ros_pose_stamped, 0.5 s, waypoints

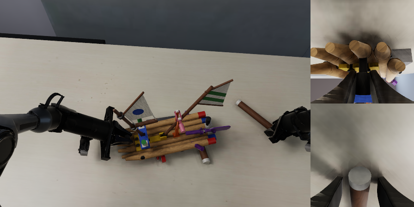R 405 -382 15, 24 25 -94, -73 69 0, 40. L 301 89 56, 10 -79 -60, 99 13 1, 16. Camera -8 -31 734, 55 6 -83, 10 -99 0
right_pose: {position: {x: 0.4048, y: -0.3817, z: 0.0153}, orientation: {x: -0.389, y: 0.904, z: 0.071, w: 0.161}}
right_gripper: {position: 0.0401}
left_pose: {position: {x: 0.3014, y: 0.0892, z: 0.0565}, orientation: {x: 0.592, y: 0.671, z: -0.293, w: 0.337}}
left_gripper: {position: 0.0157}

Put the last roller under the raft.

right_pose: {position: {x: 0.4070, y: -0.3805, z: 0.0143}, orientation: {x: -0.389, y: 0.905, z: 0.073, w: 0.157}}
right_gripper: {position: 0.0356}
left_pose: {position: {x: 0.3014, y: 0.0891, z: 0.0565}, orientation: {x: 0.592, y: 0.671, z: -0.294, w: 0.337}}
left_gripper: {position: 0.0000}
